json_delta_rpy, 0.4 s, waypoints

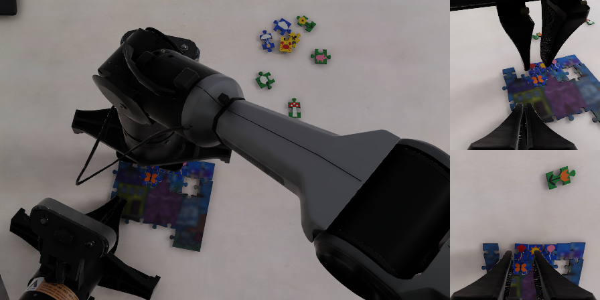R 273 20 25, 0 -1 -100, -20 -98 1, 19. L 214 64 12, 78 -38 -50, -44 -90 -1, 1. Camera 19 -10 831, 31 -6 -95, -1 -100 6

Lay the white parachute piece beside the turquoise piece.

{"right": {"position": {"x": 45.9, "y": -36.3, "z": 23.9}, "rotation": {"roll": 0.2, "pitch": -0.2, "yaw": 6.8}, "grip": 0.16}, "left": {"position": {"x": -1.2, "y": 1.3, "z": -2.0}, "rotation": {"roll": 0.4, "pitch": 0.5, "yaw": -0.2}}}
